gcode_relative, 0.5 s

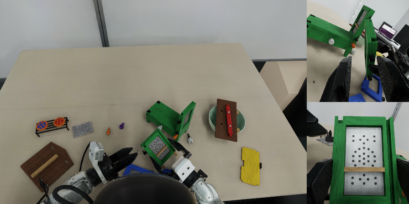R 292 -41 96, 73 68 9, 65 -72 26, 72. L 275 48 118, 57 -82 4, -71 -47 52, 31. Camera 19 2 671, 63 -3 -78, -2 -100 2

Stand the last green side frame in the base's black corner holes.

T1 G91 G1 X12.3 Y10.4 Z4.9 A0.5 B-1.1 C0.1 S31.2
T2 G91 G1 X0.0 Y0.0 Z0.0 A0.0 B0.0 C0.0 S29.8
